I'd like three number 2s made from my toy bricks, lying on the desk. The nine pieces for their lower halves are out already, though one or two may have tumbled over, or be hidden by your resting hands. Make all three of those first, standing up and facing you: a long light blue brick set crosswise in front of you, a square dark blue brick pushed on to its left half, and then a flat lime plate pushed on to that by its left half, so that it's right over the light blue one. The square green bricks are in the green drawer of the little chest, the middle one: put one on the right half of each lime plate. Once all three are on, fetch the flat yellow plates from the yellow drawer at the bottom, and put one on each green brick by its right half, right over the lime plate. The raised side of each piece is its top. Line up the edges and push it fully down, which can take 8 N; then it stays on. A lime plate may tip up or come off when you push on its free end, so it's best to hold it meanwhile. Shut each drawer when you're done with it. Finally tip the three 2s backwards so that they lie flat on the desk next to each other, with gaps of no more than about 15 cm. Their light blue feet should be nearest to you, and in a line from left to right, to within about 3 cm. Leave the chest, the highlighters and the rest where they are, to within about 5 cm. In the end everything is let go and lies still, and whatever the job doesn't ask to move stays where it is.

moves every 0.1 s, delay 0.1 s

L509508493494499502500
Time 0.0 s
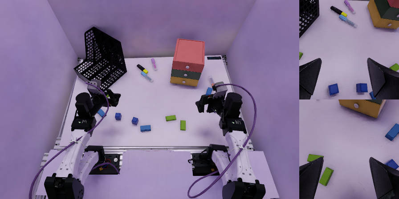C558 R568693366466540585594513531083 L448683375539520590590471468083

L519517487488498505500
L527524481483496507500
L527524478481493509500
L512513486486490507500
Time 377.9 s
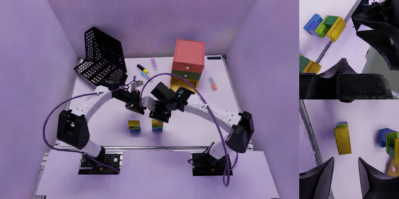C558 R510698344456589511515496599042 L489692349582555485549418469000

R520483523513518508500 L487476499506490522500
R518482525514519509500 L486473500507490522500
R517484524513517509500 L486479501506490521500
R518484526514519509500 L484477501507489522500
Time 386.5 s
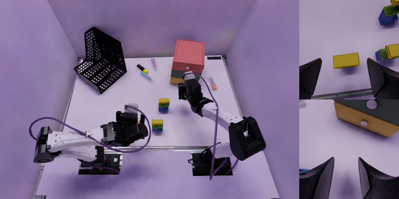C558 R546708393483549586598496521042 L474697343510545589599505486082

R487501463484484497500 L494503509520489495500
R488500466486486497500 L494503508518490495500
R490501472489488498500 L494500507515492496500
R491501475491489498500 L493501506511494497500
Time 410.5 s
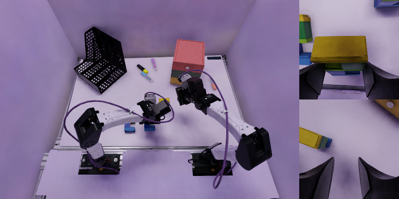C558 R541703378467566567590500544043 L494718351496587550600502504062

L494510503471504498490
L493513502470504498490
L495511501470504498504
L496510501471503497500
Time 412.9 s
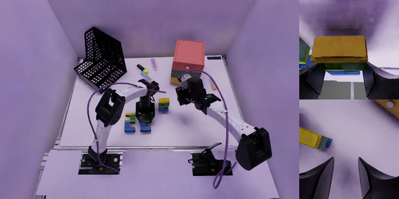C558 R541703378467566567590500544043 L489733354499597476600502502062

L501499501500500499490
hold
hold
L500499500500500500504
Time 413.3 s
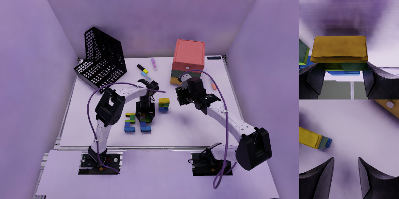C558 R541703378467566567590500544043 L489733354500597476600500502062

L500502500
L500504500501500500490
L500506500
L499507500
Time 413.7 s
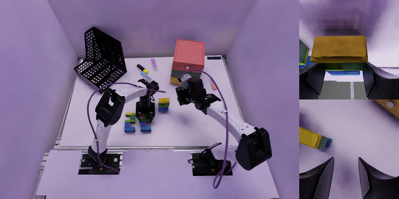C558 R541703378467566567590500544043 L489734354500597476600500502062

L498507499500500501504
L498505498
L498505497499500501514
L497505497499500502513
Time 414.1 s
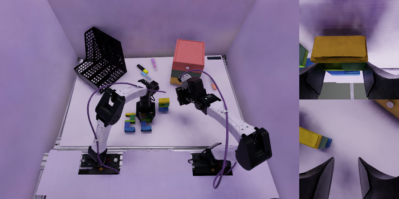C558 R541703378467566567590500544043 L490734355501597477600499502062

L497505497499500502511
L497504497
L498503498
L499502499
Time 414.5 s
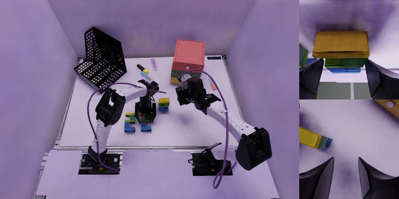C558 R541703378467567567590500544043 L489735354500597476600500502074

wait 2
L500495500
L500489500
R490496500506504502540 L500482501
R479492501513508504540 L500476500
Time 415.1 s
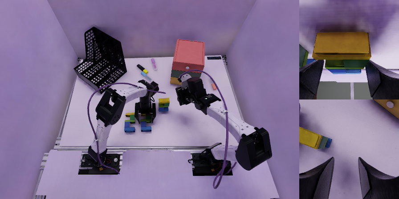C558 R541703378467566567590500544047 L489735354500597475600500502074

R470487501519512506530 L501469501
R468476506524517508500 L502464502
R472466513528521511500 L499457502505501498500
R474462517530524512500 L495450501508501498500
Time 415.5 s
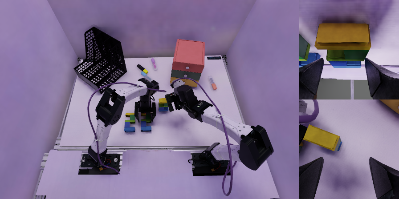C558 R530706374469559574591495542082 L489731354499597474600502502074

R475466516530525512500 L482449500516503497500
R475471515528525512500 L470448500523505496500
R487477514521521510500 L473460501520505497500
R494485513520520510500 L468468503522506497500
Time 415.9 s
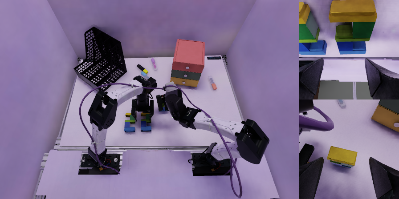C558 R518701375476537590596493529082 L484721352500599484600500500074

R497491511521519511500 L466477509524507497500
R499495509517516509500 L470486506518505499500
R499501505512511507500 L468479508523506498500
R504497506509508506500 L469474512527507496500
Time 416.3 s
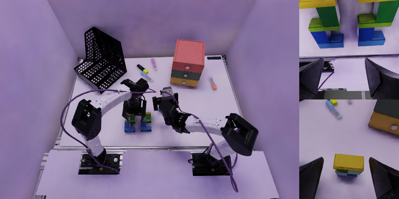C558 R515704377486524596599494516082 L474716350501600498600499495074

R506493506507507506500 L473482509522506497500
R505496505505505503500 L469477510524506497500
R505495504503504502500 L472477514525506497500
R504494503503504501500 L474483511521506498500
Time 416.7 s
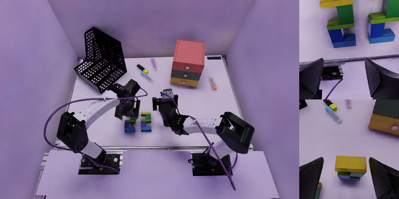C558 R515703378488518598599498513082 L465711349504599515599497490074

R505496502502503500500 L475481510521505498500
R505497502501503500500 L480481512520505498500
R504498501 L481485511518505499500
R504499501 L483485511517504499500
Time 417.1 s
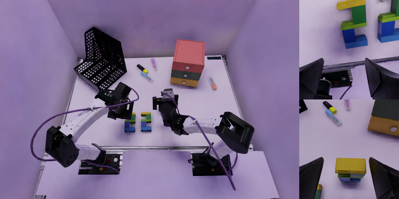C558 R515702378489516598599499511082 L458709349507596529599497485074

R503499501 L489486512514503499500
L491488511513503499500
L492488511512502499500
L490488510512502499500
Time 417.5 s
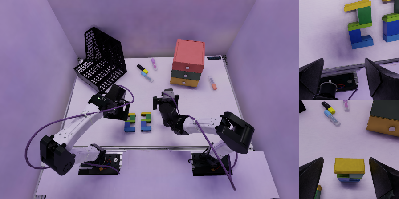C558 R515702378490516598600499510082 L454707349508593536598498482074

L490487510513501499500
L491486510513502499500
L492487510512502499500
L494488511510501499500
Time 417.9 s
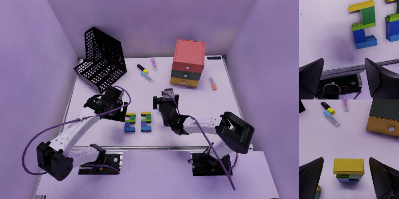C558 R516702379491516598600499509082 L451706348509591540598498481074

L497490511509501499500
L499491510508500499500
L500492510508500499500
R499498500 L500491510508500499500
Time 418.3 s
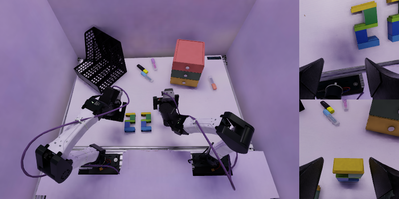C558 R516703379491517598600499509082 L450706349510590542598499480074

R499498500 L500491510508500499500
R499498500 L500491509507500499500
R499498500 L500494506505500499500
R499498500 L500497504
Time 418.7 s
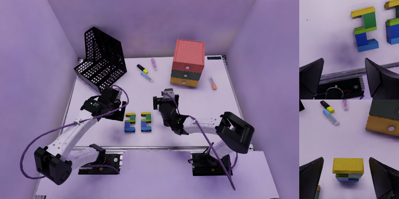C558 R516703379491517598600498509082 L450704350511588547598499480074

R499498500 L500499502
hold
hold
hold
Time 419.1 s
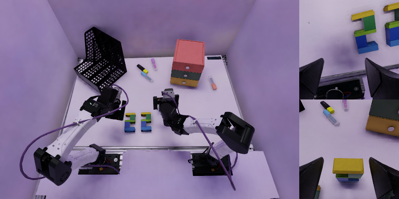C558 R516702379491516598600499509082 L450703351511587548598499480074

hold
R501501501501501500500
R504503501
R506505502500502500500
R507506502
R506506501
R504506500
R502505499
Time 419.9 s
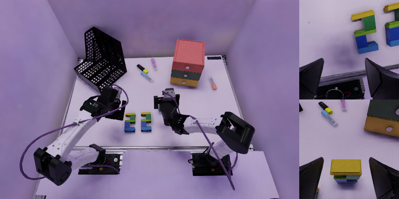C558 R517702379492516598600499508082 L450703351511587548598499480074

R502505499
R502505499
R502505500
R501503500
hold
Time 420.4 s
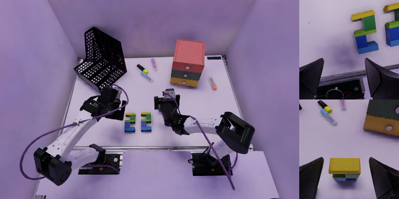C558 R518703379492517598600498508082 L450703351511587548598499480074

hold
R500502501
R500502500
R501503500
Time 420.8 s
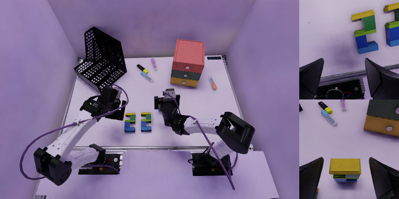C558 R518703379492516598600499508082 L450703351511587548598499480074

R501503500
R501503500
R500502500
hold
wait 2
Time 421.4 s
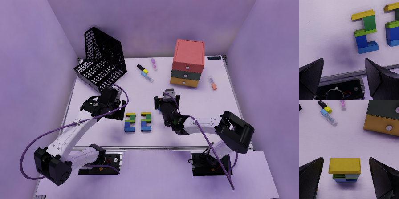C558 R518704379492516598600498508082 L450703351511587548598499480074

R500507500
R500514500
R500522500
R500525500
R499523501
R498518501503500503500
